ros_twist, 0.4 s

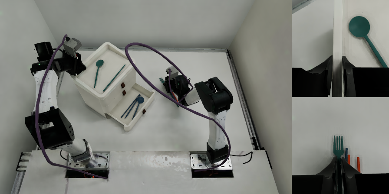R 464 -101 23, 81 43 -39, 47 -88 0, 6. L 392 335 267, 71 -48 -51, -55 -83 1, 16. Camera -182 37 964, 50 -1 -87, 0 -100 2

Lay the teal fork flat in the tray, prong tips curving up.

right_twist: {linear: {x: -0.076, y: -0.033, z: 0.144}, angular: {x: -0.01, y: 0.04, z: -0.53}}
right_gripper: {position: 0.000}
left_twist: {linear: {x: 0.000, y: 0.000, z: 0.000}, angular: {x: 0.00, y: 0.00, z: 0.00}}
left_gripper: {position: 0.000}
